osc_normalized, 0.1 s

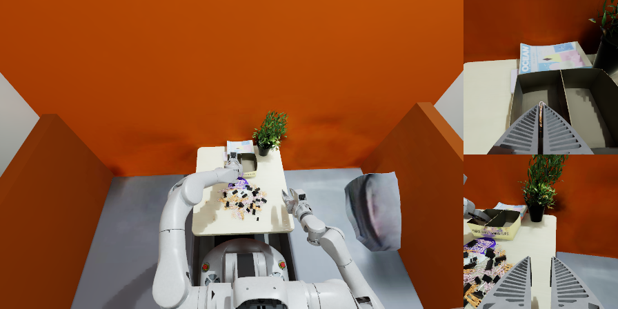R 534 -229 128, 84 11 -53, 14 -99 1, 35. L 767 42 51, 67 -5 -74, -8 -100 0, 4. Camera -81 60 1238, 62 0 -79, -2 -100 -1

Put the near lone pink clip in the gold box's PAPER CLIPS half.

[0.000, 0.000, 0.000, 0.000, 0.000, 0.000, 0.39, 0.000, 0.001, -0.007, 0.000, 0.000, 0.000, 0.72]
